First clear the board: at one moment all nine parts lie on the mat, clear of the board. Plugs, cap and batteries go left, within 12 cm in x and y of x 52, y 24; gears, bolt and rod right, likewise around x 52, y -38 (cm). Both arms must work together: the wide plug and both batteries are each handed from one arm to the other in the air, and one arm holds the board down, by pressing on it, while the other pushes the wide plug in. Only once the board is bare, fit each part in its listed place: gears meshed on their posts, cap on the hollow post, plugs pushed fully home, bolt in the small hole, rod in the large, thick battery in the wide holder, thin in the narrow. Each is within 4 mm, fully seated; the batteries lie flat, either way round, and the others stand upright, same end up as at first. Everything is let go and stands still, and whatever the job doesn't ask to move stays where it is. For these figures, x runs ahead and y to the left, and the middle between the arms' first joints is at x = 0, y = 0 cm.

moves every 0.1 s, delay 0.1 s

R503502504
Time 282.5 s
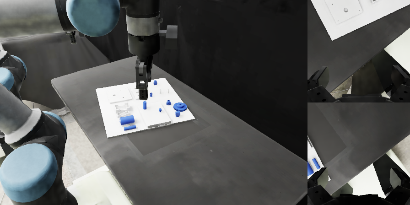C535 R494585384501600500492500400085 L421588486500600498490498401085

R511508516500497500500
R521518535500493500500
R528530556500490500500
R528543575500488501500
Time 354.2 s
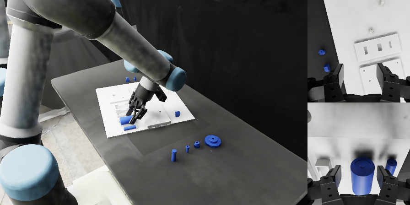C535 R473658444453587484533500406050 L469628514522597499509497401046

R500500500499500500460
R500500500500500500460
R500500500500500500466
R500500500500500500469
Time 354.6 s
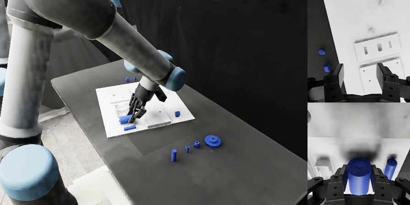C535 R473658444453587483533500406031 L469628514522597499509497401046

R500500500500500500469
R501500500500500500469
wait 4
R500498499
R500495499
R500491500
R501487500
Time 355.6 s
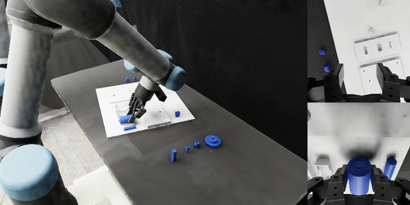C535 R473657444453586483533499406031 L469628514522597499509497401046

R508477508500506500490
R515469515500512500490
R514476513500511500490
R507488505501505499490
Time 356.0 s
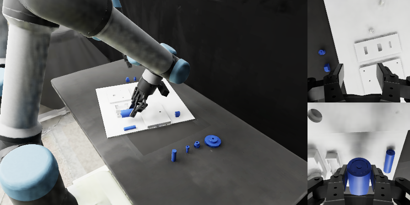C535 R476649448451586488523499403031 L469628514522597499509497401046

R501497500
R501497500
R500497500
R500497500
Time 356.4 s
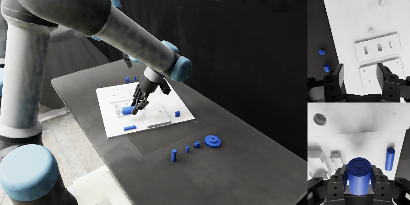C535 R477649448451587489522500403031 L469628514522597499509497401046

hold
hold
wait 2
R506497507500504500490
R520490521500514499490
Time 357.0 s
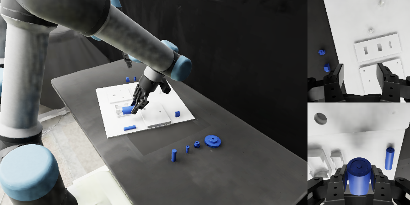C535 R477648448452587489521500402031 L469628514522597499509497401046

R537481538500525499490
R548474547500533500490
R547473545500532501490
R535480531500523501490
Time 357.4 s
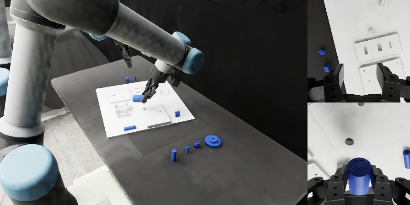C535 R492639463452587507486500401031 L469628514522597499509497401046

R517492514500510501490
R505500504
R500503500
R501502500
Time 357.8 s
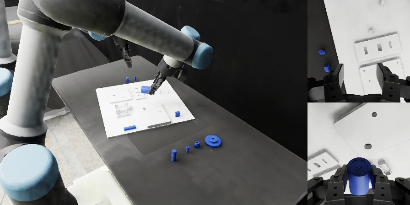C535 R496637467452587511477500403031 L469628514522597499509497401046

R500502500
R500502500
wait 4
L503501495500501499500
L512502480500505496500
L523503458501509492500
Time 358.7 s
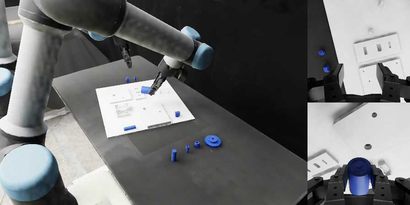C535 R496637467452587511477500403031 L472628509525597498506497400046

L530502438501514488500
L530501426501516485500
L525499422500517484500
L517498426500515485500
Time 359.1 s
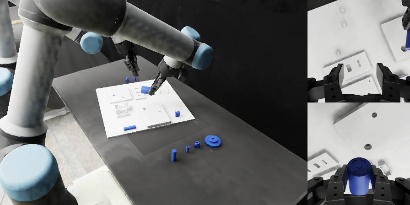C535 R496637467452587511477500403031 L482629483542591493486498401046

L510497438500512488500
L505498459500508492500
L502499482499504497500
L500500496
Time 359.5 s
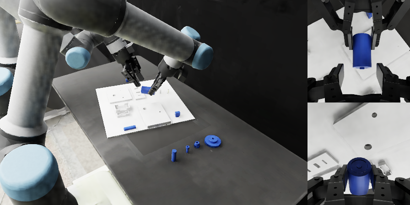C535 R496637467452587511477500403031 L484628470549586488477500403046

hold
hold
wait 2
L505509500
L513524498501500500500
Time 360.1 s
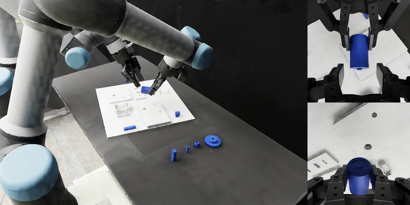C535 R496637467452587511477500403031 L485630469549586488476499403046

L516531497
L511521497
L504507499
hold
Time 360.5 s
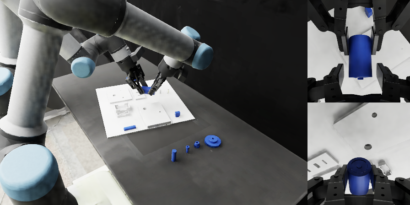C535 R496637467452587511477500403031 L488636469549587488476500403046

hold
hold
L501500500500500499460
L501500500500500500460
L500500500500500500460
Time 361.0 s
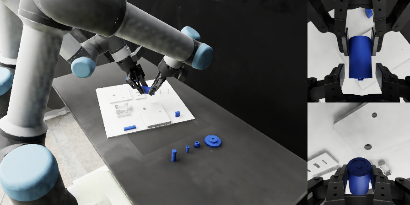C535 R496637467452587511477500403031 L488636469549586488476500403031

L500501500500500500469
L500500500500500500469
L500500500500500500469
hold
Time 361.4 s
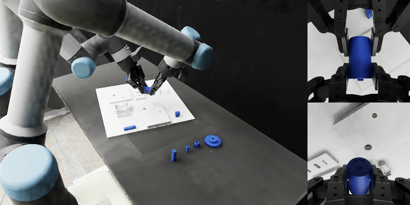C535 R496637467452587511477500403031 L489636469549586488476500403031

hold
hold
hold
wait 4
R500500500500500500515
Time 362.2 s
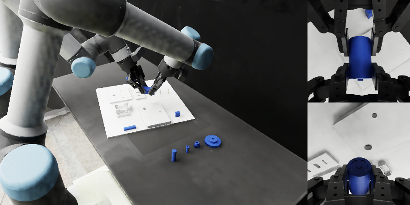C535 R496637467452587511477500403031 L488636469549586488476500403031

R500500500500500500515
R500500500500500500515
R500500500500500500510
R502496500
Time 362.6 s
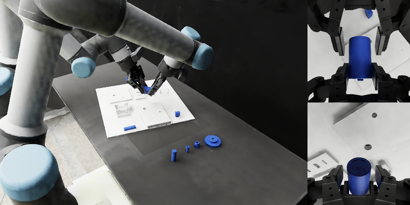C535 R496637467451587511477500403046 L488636469549586488476500403031

R504493499
R509485498
R513479497
R515476497500500499494
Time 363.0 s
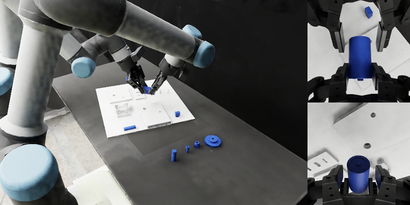C535 R499632466451586511477499403046 L488636469549586488476500403031

R514477497500500499494
R509485498500500499494
R505491499
R503497500
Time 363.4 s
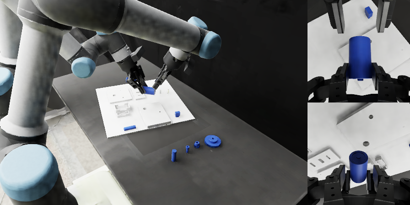C535 R501628465451587511477499403040 L488636469549586488476500403031

R503497500
R502499500
hold
hold
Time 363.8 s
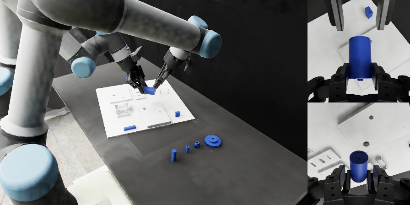C535 R502628465452587511477500403040 L488636469549586488476500403031

hold
L500497500
L500494500
L500488500
L501483500
L497475506501494499490
L494470511501488499490
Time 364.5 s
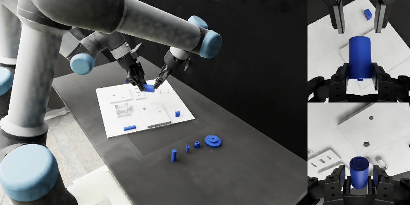C535 R502628465452587511477500403040 L488631469549587489478500403031

L488467519500483499490
L485468522499484500490
L489480516500490500490
L495491507500496500490
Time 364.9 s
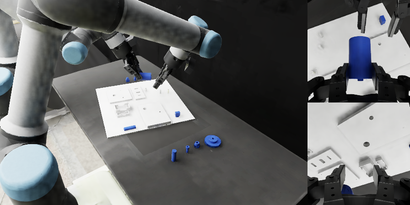C535 R502628465452587511477500403040 L483620476550586499497500400031

hold
hold
hold
hold
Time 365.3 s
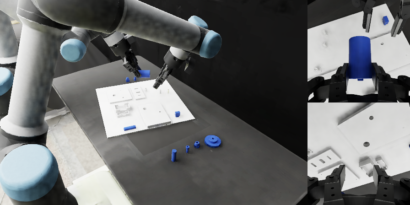C535 R502628465452587511477500403040 L483620476550586499497500400031

L498505510500498500490
L490519533500495500490
L476538563500490500490
L458554587500486500490
L440562597500483500490
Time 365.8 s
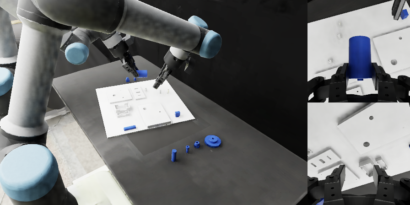C535 R502628465452587511477500403040 L473634499550586506511500401031

L426562594500482500490
L421556580500484500490
L429545560500487500490
L451530536499492500490
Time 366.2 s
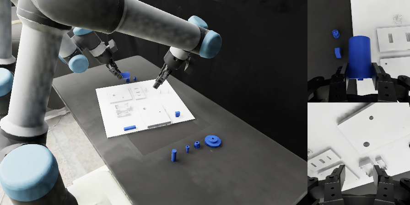C535 R502628465452587511477500403040 L446652527549586515530500404031

L477514515499496500490
L494504503
hold
hold
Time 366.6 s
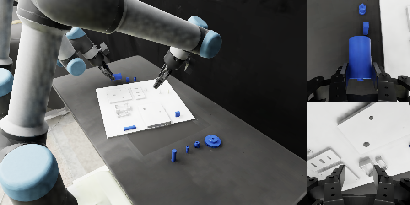C535 R502628465452587511477500403040 L443654529548586516532500405031

hold
L500502499
L500503499
L500503500
L500503500
L500503500
L500503500
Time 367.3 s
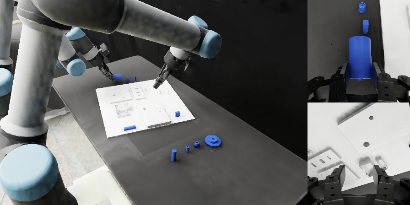C535 R502628465452587511477500403040 L443656529548586516532500405031

L500503500
L500503500
L500503500
L500503500
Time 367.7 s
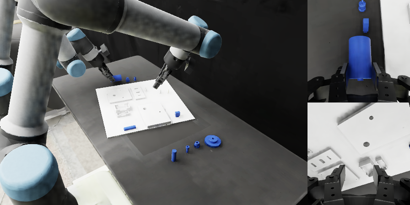C535 R502628465452587511477500403040 L443657529548586516532500405031

L500503500501500501490
L500503500
L500503499
L500503499
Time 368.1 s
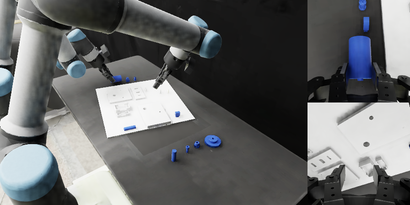C535 R502628465452587511477500403040 L443658529548586517532501405031

L500503499
L500503500
L500503500
L500502500
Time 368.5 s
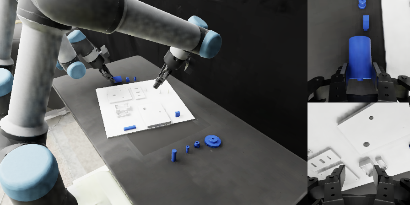C535 R502628465452587511477500403040 L443658529548586517532501405031

L500502500
hold
hold
L500500500
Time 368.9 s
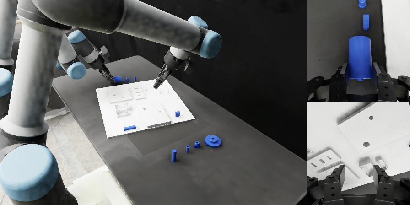C535 R502628465452587511477500403040 L443659529548586517532501405031

hold
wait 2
L500500500500500500515
L500500500500500500515
L500500500500500500515
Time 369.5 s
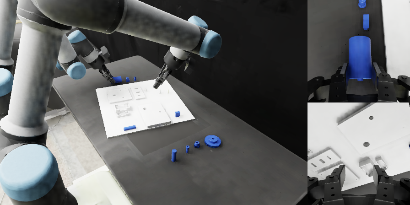C535 R502628465452587511477500403040 L443659529548586517532501405042

L500500500500500500509
L500494500
L500489500
L500478500
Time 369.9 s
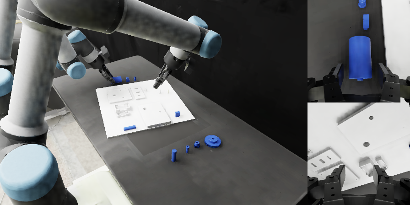C535 R502628465452587511477500403040 L442657529547586516532501405046

L501470501
L506464492500506499482
L510463482500512499482
L509476484500511499483
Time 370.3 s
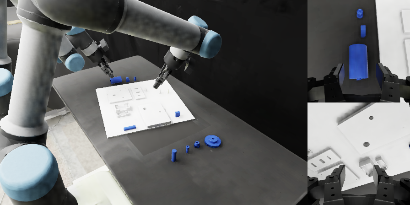C535 R502628465452587511477500403040 L444645525549586512523500403029

L505488494501505500500
L502498501
L502498501
L502498500
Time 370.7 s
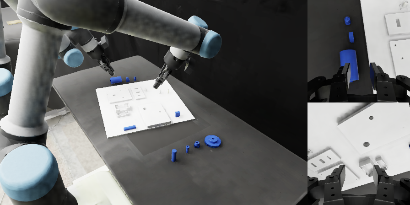C535 R502628465452587511477500403040 L444644524549587511521501402028

L502498500
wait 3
R495506494500497500500
R482524478500488499500
R465544455500477499500
R452557437500468499500
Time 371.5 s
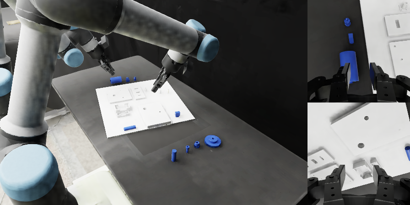C535 R494638455451587502495500400040 L445644524549586511521501402028

R447556430500465500500
R451548436500468501500
R465531455500477502500
R483514479500489501500
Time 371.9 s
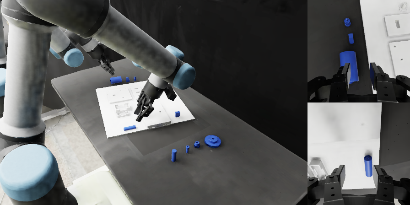C535 R478654434452587485530500405040 L445644524549586511521501402028

R496503495500497500500
hold
hold
hold
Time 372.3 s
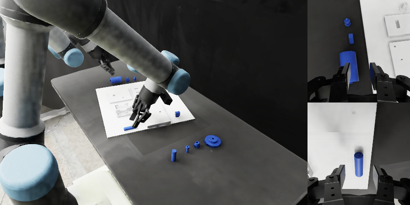C535 R478654434453587484531500405040 L445644524549586512521501402028

R499505501
R499514501500499500500
R499518500500498501500
R499513499
R499505499
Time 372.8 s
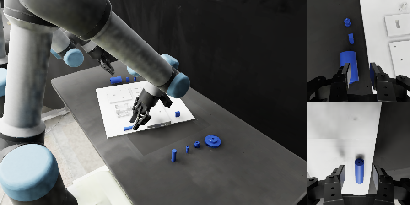C535 R478658434453587484533500406040 L445644524549586512521501402028

hold
hold
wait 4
R500500500499500500460
R500500500500500500460
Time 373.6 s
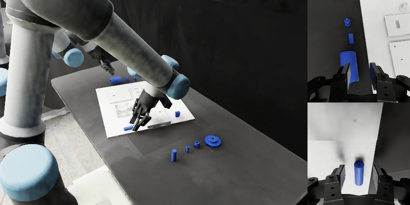C535 R477659434452586483533500406039 L445644524549586512521501402028

R500500501500500500461
R500500501500500500476
R500499501500500500487
R500500500500500500487
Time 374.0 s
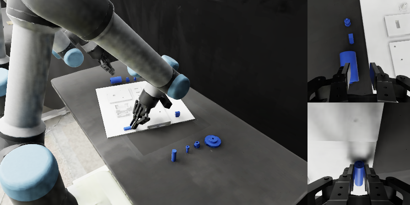C535 R477659434452586483533500406013 L445644524549586512521501402028

R500500500500500500487
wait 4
R501497500
R501495500
R500491500
R500488501
R504478510500506499490
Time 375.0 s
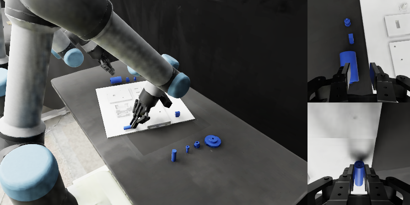C535 R477655434452586483532499405013 L445644524549586512521501402028

R507470520500512499490
R506477517501511499490
R503489508501505500490
hold
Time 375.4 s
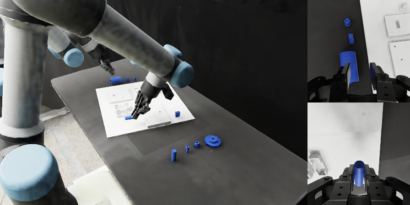C535 R479649439451586488523500403013 L445644524549586512521501402028

hold
hold
hold
R502498505500503500490
R506492517500510499490
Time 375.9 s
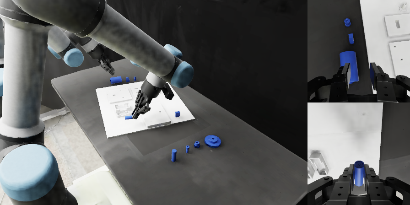C535 R479648440451587490520500402013 L445644524549586512521501402028

R511485532500520498490
R515478543500527499490
R515476546500529500490
R514477541500526502490
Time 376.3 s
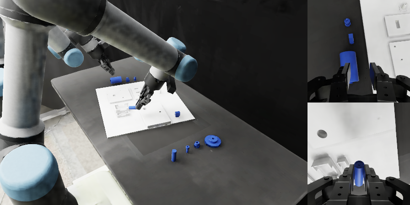C535 R484641452451587504493500400013 L445644524549586512521501402028

R509484528500518502490
R504493513500508501490
R501499503
hold
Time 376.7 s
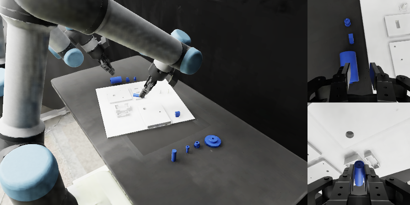C535 R486637459451587511477500403013 L445644524549586512521501402028

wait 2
L506498493500501500500
L523493473500506500500
L544487444500513500500
L557482416499519500500
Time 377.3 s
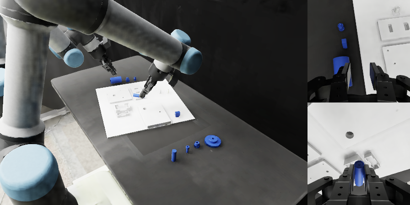C535 R486637459451587511477500403013 L455640512550586507511501401028

L559479397499522500500
L551478388499523500500
L539479392500522500500
L525483409500518500500
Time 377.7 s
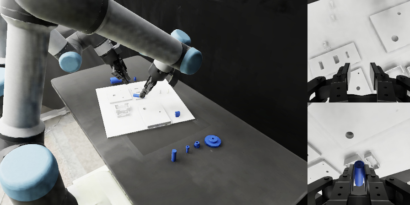C535 R486637459451587511477500403013 L473632473550586492483500401028

L513490440500511500500
L505496473500505500500
L500500494
L498501501
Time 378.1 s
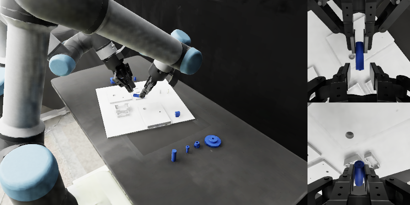C535 R486637459451587511477500403013 L476630462550586488476501403028

hold
L499502501
hold
hold
hold
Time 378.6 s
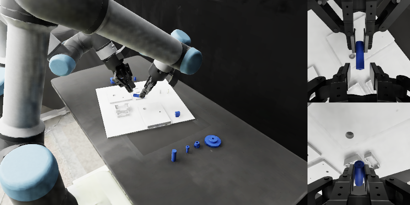C535 R486637459451587511477500403013 L476631462550586488476500403028

hold
L503506499
L509517497
L512522497
L509515498
L504504499
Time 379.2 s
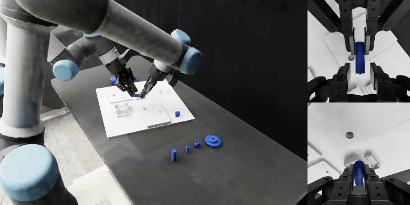C535 R486637459451587511477500403013 L478637461549586488476500403028

L502499499
L502499499
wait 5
L500500500500500500472
L500500500500500500472
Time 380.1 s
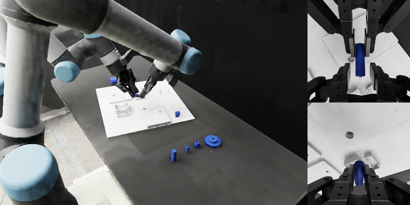C535 R486637459451587511477500403013 L479636461550586488476500403020

L500500500500500500474
L500500500500500500487
L500500500500500500487
L500500500500500500487
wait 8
R500500500500500500515
